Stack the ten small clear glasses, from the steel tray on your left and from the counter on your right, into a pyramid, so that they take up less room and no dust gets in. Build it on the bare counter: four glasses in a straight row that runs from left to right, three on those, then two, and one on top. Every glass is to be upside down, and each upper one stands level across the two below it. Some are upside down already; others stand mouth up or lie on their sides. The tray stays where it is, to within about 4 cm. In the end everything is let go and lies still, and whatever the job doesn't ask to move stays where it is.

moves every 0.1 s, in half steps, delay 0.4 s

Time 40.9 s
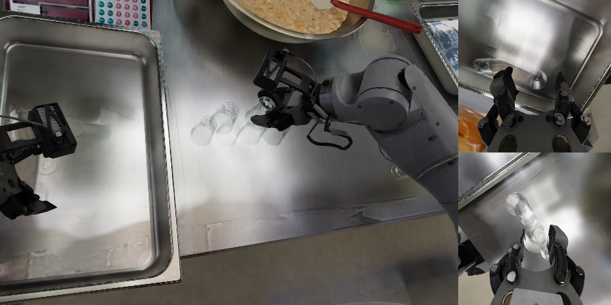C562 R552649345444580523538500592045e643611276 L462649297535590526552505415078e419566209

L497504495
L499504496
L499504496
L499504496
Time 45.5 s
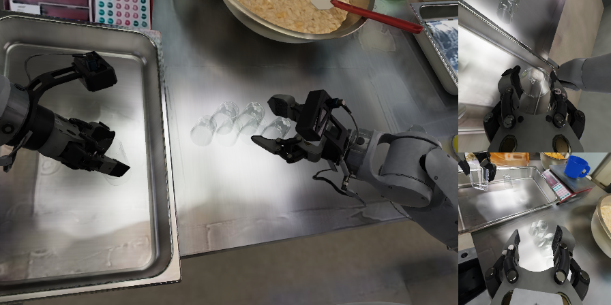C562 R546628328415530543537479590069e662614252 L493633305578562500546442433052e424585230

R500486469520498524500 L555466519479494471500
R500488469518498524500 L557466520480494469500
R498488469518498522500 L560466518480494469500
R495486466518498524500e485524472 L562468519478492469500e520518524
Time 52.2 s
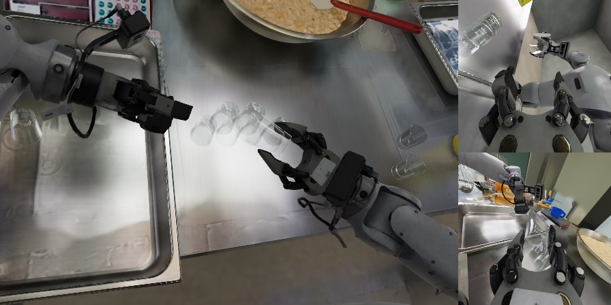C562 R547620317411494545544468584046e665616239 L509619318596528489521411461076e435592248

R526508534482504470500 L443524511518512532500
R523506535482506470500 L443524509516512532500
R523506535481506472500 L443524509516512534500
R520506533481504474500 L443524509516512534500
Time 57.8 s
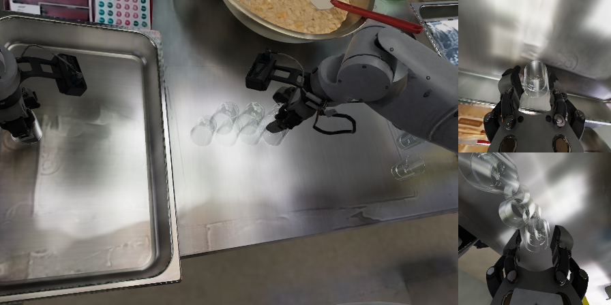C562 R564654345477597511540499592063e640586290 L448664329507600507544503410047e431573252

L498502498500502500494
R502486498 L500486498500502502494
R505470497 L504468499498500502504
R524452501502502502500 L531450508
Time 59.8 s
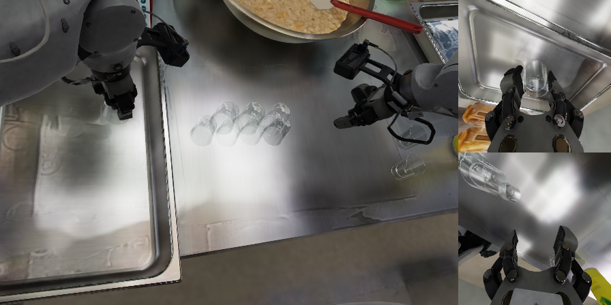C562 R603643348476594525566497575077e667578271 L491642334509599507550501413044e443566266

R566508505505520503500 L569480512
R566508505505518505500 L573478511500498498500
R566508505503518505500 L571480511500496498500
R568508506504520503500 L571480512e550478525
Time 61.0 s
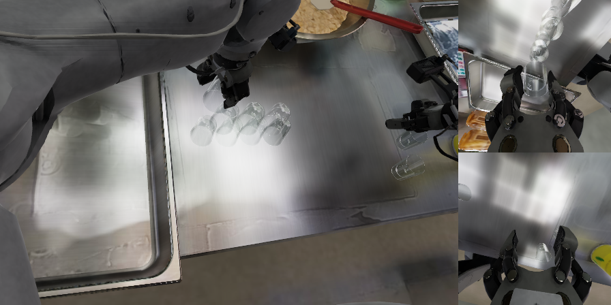C562 R640648353481589542590498544077e677577253 L534632341513599510557501418044e470559281

R541512500502510502500 L543498509
R533512501502506502500 L531508508
R531516500500504502500 L527516506
R531516500500506500500 L524522501
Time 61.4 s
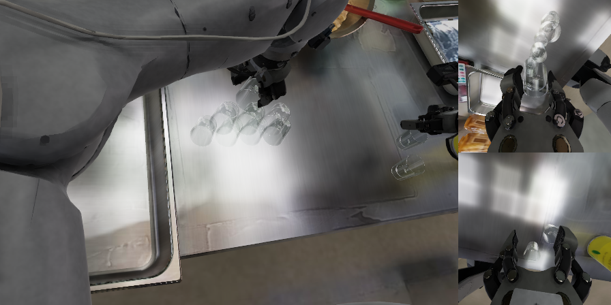C562 R652650354484588546594499535077e679576251 L548631342514599509558500418044e481559283

R522512500 L520518502500498500500
R516510499 L516514501
R516508501500502502500 L514512501e516494499
R514508501500504502500 L512512500e516492499
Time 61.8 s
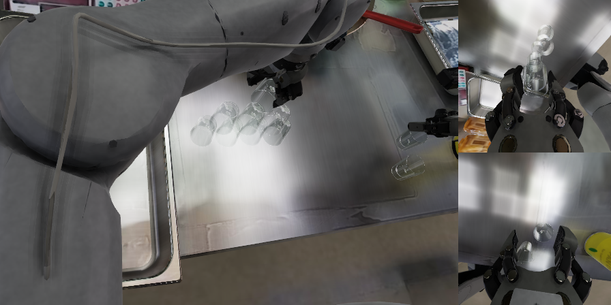C562 R658652355485587547595500531077e679576250 L554633344514599510558500419044e488559284

R512508500 L507508504
R510508500 L509508504
R508508500502502500500 L512508502
R504506501 L506506499
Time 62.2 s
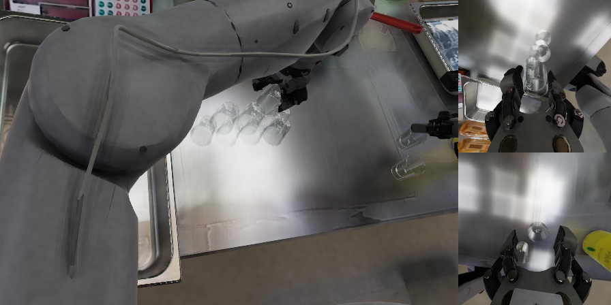C562 R662654355485587547596500529077e679577250 L557635344514599510559499419044e492560284

R500504498 L502504498
hold
hold
R498512498 L502506498
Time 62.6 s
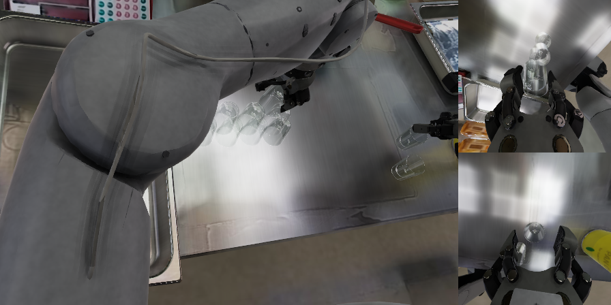C562 R663655355486586548596500528077e679577250 L558636344514599510559500419044e494560284

R495522497 L502508498
R493534494 L502510500
R493540496 L502510500
R495540497 L502510500
R495536497 L502510500
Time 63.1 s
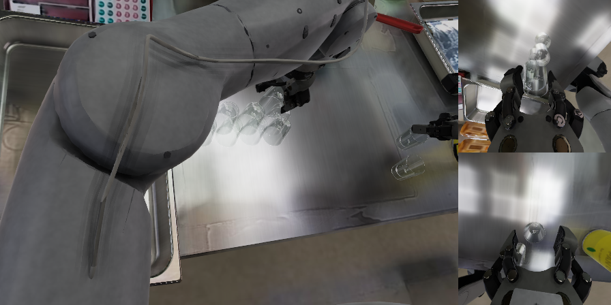C562 R663657355486586549596500528077e679577250 L559637344514599510559500419044e495561284

R498528498498500500494 L500508500
R500524498498500500494 L500506500
R500516500500500500489 L500504500
R498512500500498500492
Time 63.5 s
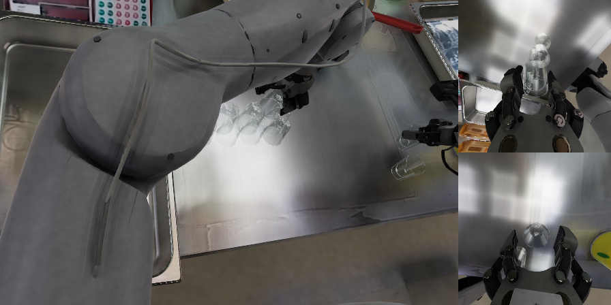C562 R661664355486586549596500528077e678579252 L559639344514599510559500419044e495562284

R498506500500498500488 L500502500502500500520
R498502500500500500488 L500502500502500500520
R498502500500500500488 L500502500500500500514
R498502500500500500488 L498500502
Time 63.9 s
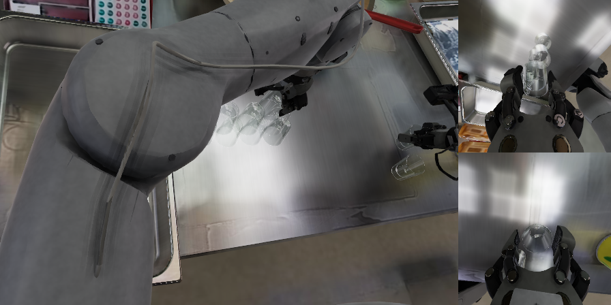C562 R662667355486587548596500528066e677580253 L559640344514599510559500419044e495562284

R500502500500500500488
R500502500500500500488
R498502498500500500494
R498502498500500500494
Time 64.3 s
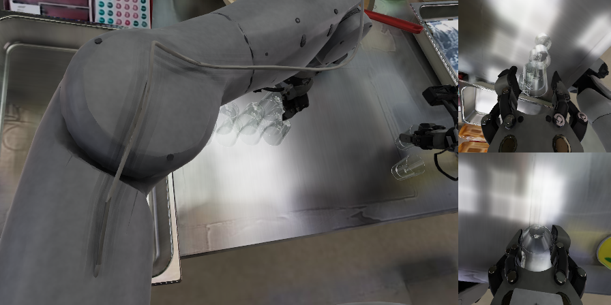C562 R661667355486586548596500528053e677580253 L559640344514598511559500419063e495562284

R498484498498500500494 L500482498
R500466498498500500504 L500462498
R478444498499500506500 L494448489506500493500
R455434493498498510500 L488446477511500488500
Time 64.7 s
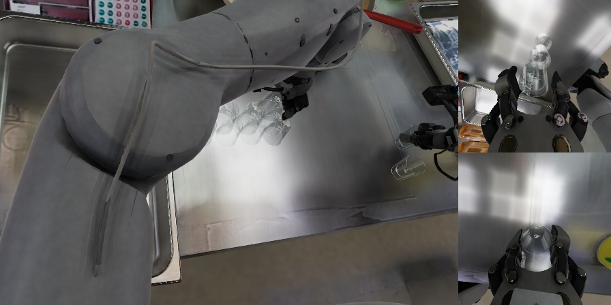C562 R661667354486587548596500528053e678579252 L559640344514598510559500419063e494561284

R439440490497496514500 L485460474515502485500e415460489
R437450487494496517500 L490472480518502481500e419472486
R442456486492494519500 L486484479518502483500
R439458488492494521500 L486486481518502483500
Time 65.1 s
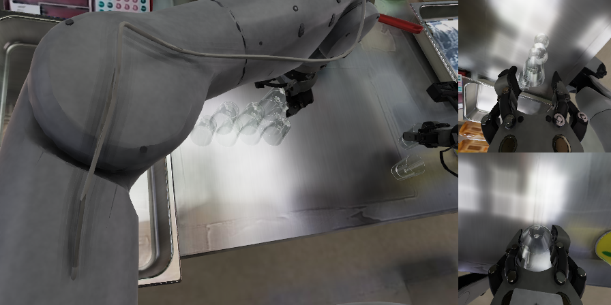C562 R655658352482588544596505529053e678578251 L558631341520597515559501419063e485557283

R437460487492494521500 L490486480518502483500
R438464485492494519500 L489486482516502483500
R435464487492494521500 L490488480516502481500
R433466486489494522500 L490490480519502479500
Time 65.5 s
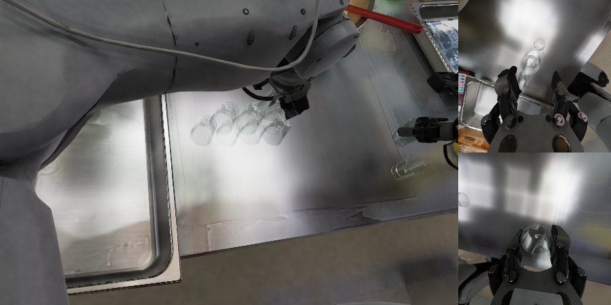C562 R644652348470587538593519531053e679576250 L556628338531592526559503419063e471554280

R441470488492494521500 L492492480516502483500
R439470488492494521500 L490494480516500483500
R436468485489492524500 L488494479519500479500e443534468
R443472488492492521500 L488498479516502483500e453534470
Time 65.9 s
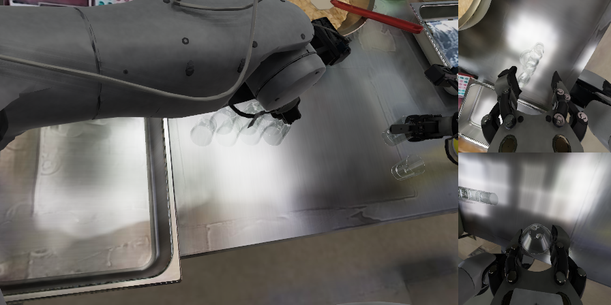C562 R631645344455585529588535532053e678576251 L554625335544582537558506419063e459555275

R447474489492494519500 L490496480516502483506
R438470485489494522500e493518513 L491490482519500479506
R446474487490494520500e493518513 L489498482514500482500
R446480485490494520500 L490500480514502482500
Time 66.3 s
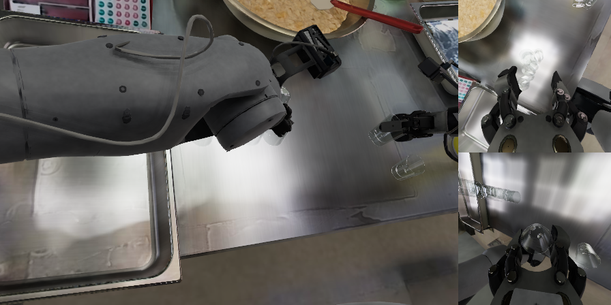C562 R619640341442579521580551533053e677577253 L552624331554570547558509419063e448560270

R440478482487494524500 L489496482519502479500
R447480487490494520500 L487500483513500484500
R447480487490494518500 L488500481513500484500
R438474483487494524500 L490494480519500479500
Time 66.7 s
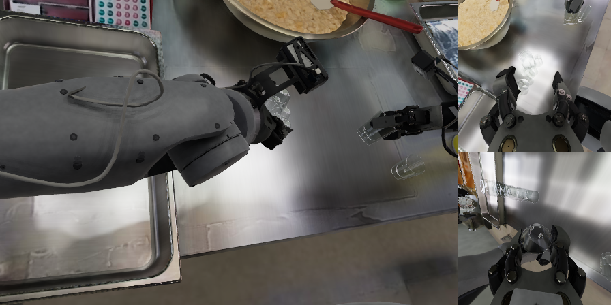C562 R608635338430570512570564531053e676579256 L551621328563555554559511420069e441565264

R448478485490494520500 L489502482513500484500
R448482483490494518500 L489502482513500484500
R438476481489494522500 L488496481519500479500e482536468
R444480483490494520500 L488504481513500484500e485534472
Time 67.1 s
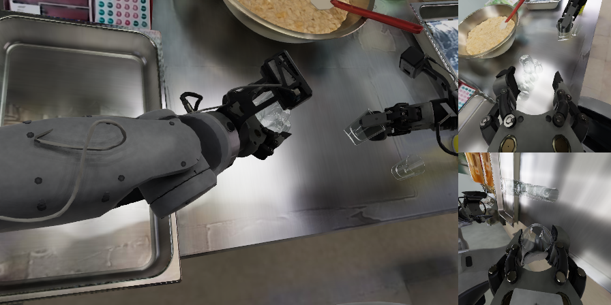C562 R596630334419559504557577527053e674581259 L549619325570538560560514421069e435569257

R444478483490494520500 L489502483513500484500
R438474481489494522500 L489492483519500479500
R442476482490494520500 L487500483514500482500
R440478482490494520500 L487502483513500486500
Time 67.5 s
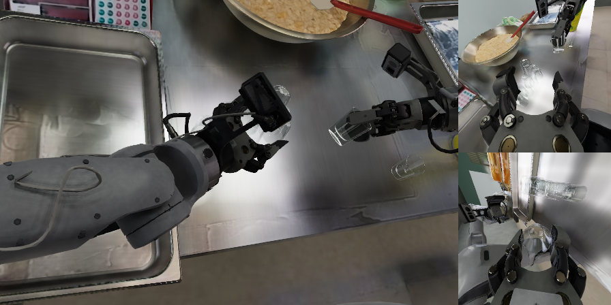C562 R586626331412547496545586523053e672584262 L547619321574522563561515422069e432575252

R437474481489494522500 L487496483518500483500
R437476479490492520500e479532514 L487500483516500483500
R435476477490494520500e477534514 L488502481513500484500
R433474476490494520500 L488498481516500483500
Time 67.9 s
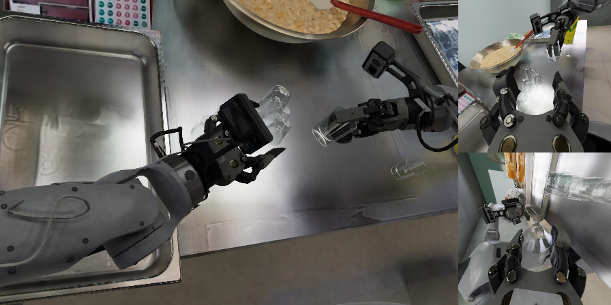C562 R575621327406533490531594517053e669587265 L546616317577503564562517424069e431580248

R438478475490494518500 L489500482515500485500
R458484485493496513500 L494504489508500491500
R466488485496498509500 L498500489506500493500
R468488487496498507500 L498494489507500493500
